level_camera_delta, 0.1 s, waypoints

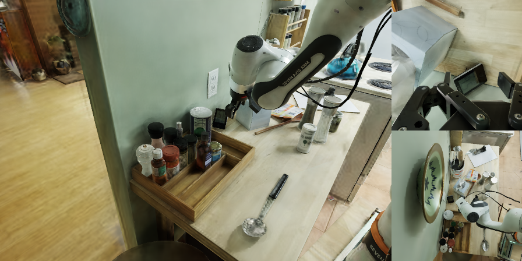R 171 460 837, 7 87 49, -61 42 -67, 75. Camera 590, 1 56 83, 100 -2 0

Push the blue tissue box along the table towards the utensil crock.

R507549535500505481486
